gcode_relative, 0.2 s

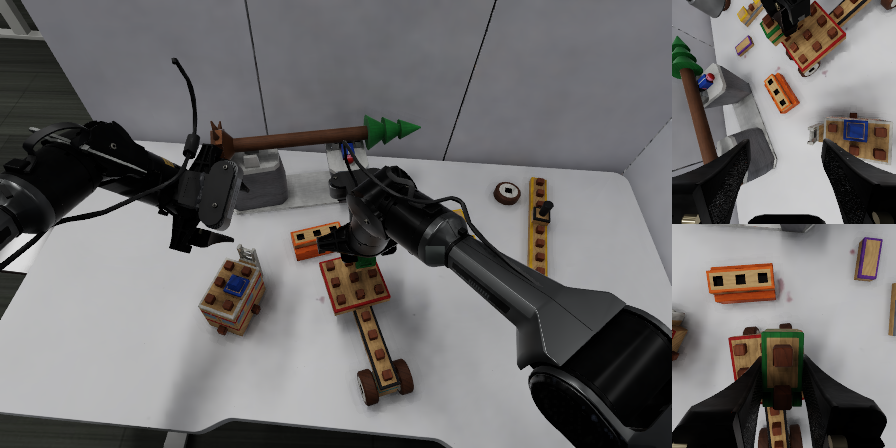R 365 -13 129, 28 8 -96, 29 -96 1, 31. L 359 181 207, 34 -40 -85, -89 16 -43, 70. Camera 13 -10 697, 57 6 -82, 11 -99 0

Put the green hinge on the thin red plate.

T1 G91 G1 X-6.2 Y12.1 Z-3.7 A-0.2 B0.5 C1.7 S0.0
T2 G91 G1 X0.0 Y0.0 Z0.0 A0.0 B0.0 C0.0 S69.6
